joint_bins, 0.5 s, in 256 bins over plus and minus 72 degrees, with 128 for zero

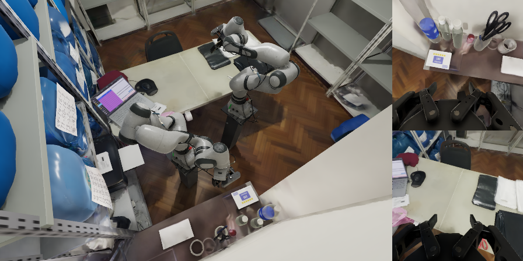R joints -1 -65 -10 -163 -6 126 -7, 344 -373 389, 47 1 -88, 2 -100 -1, 89. L joints -125 -47 -57 -161 -63 131 58, -406 312 215, -30 6 -95, 21 98 -1, 89. Camera -511 654 1440, 35 -34 -87, -69 -72 0

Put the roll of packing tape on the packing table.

128 128 128 128 128 128 128 255 125 134 93 139 106 147 110 197
